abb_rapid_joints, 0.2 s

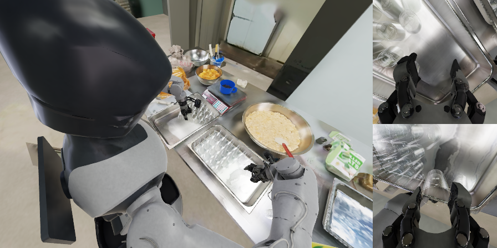R joints 11 -34 -13 -73 24 6 76, 468 -313 139, -2 35 -94, 12 -93 -35, 52. L joints -10 -32 16 -99 -5 -7 -57, 432 220 132, 12 -29 -95, -70 -70 13, 61. Camera 81 -256 843, 34 48 -81, 81 -58 0
T_ROB_R: MoveAbsJ [10.7,-34.2,-12.8,-73.0,24.4,6.0,75.9], vmax, fine, tool0;
T_ROB_R: g_MoveTo 51.9;
T_ROB_L: MoveAbsJ [-10.0,-32.0,16.0,-99.1,-5.0,-6.6,-57.1], vmax, fine, tool0;
T_ROB_L: g_MoveTo 61.1;

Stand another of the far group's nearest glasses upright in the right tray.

T_ROB_R: MoveAbsJ [13.7,-37.3,-16.3,-73.1,15.6,9.9,77.0], vmax, fine, tool0;
T_ROB_R: g_MoveTo 38.7;
T_ROB_L: MoveAbsJ [-9.2,-35.2,14.2,-94.9,-1.5,-0.7,-68.9], vmax, fine, tool0;
T_ROB_L: g_MoveTo 62.2;
